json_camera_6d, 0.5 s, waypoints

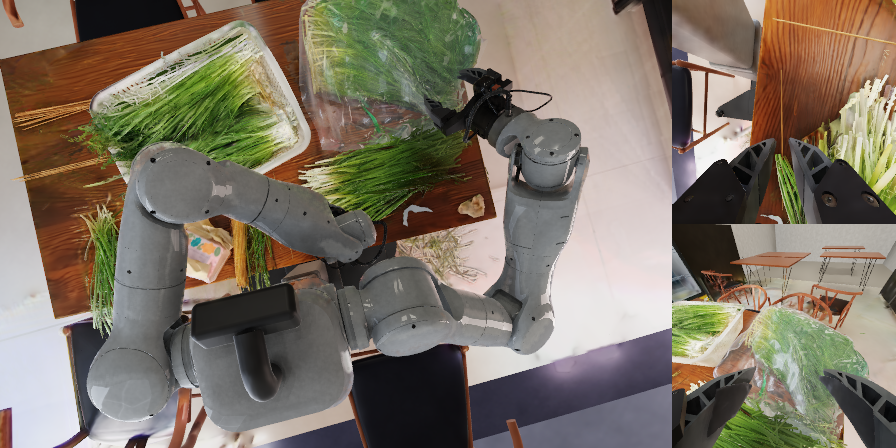R 217 -266 758, -48 -65 59, 81 -58 1, 79. L 17 28 974, 0 2 100, -39 -92 2, 15. Camera 1019, 0 -2 -100
{"right": {"position": [0.217, -0.266, 0.758], "rotation": [-0.339, -0.485, -0.806, 0.811, -0.584, 0.010], "gripper": 0.079}, "left": {"position": [0.017, 0.028, 0.974], "rotation": [-0.921, 0.388, -0.010, -0.388, -0.921, 0.020], "gripper": 0.015}}

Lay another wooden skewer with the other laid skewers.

{"right": {"position": [0.217, -0.266, 0.758], "rotation": [-0.339, -0.485, -0.806, 0.811, -0.584, 0.010], "gripper": 0.079}, "left": {"position": [0.015, 0.032, 1.007], "rotation": [-0.920, 0.393, -0.018, -0.393, -0.919, 0.023], "gripper": 0.016}}
